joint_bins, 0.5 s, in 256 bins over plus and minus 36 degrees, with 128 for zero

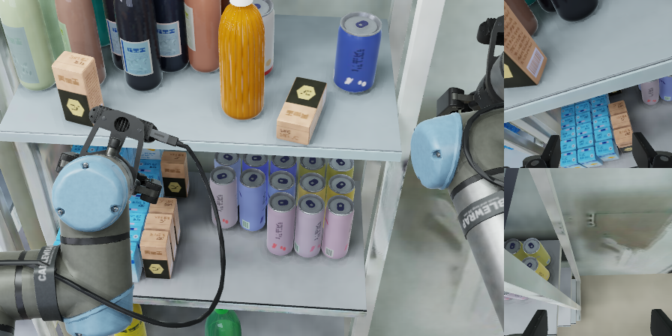R joints -73 -54 -111 -78 82 16, 375 -342 442, 50 -1 -87, -2 -100 0, 88. L joints -82 -27 -133 -62 93 21, 270 195 403, 74 14 -66, -9 -95 -30, 66. Camera -419 -55 1145, 69 5 -72, 7 -100 0

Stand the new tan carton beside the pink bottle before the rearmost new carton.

128 128 128 128 128 128 255 203 105 181 49 74 200 192
